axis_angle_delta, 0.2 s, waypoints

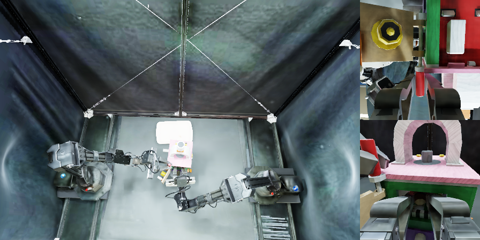R 84 4 111, 99 13 -10, 13 -99 -2, 17. L 59 46 170, -7 -98 -17, 100 -8 0, 9. Camera -212 12 1254, 44 -1 -90, 2 -100 2

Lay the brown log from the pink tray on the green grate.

right position: -0.1 0.1 -0.1; rotation: 0.60 0.42 0.68 0.4; gripper: 0.0
left position: 0.0 0.0 0.0; rotation: -0.26 -0.33 -0.91 0.2; gripper: 0.0
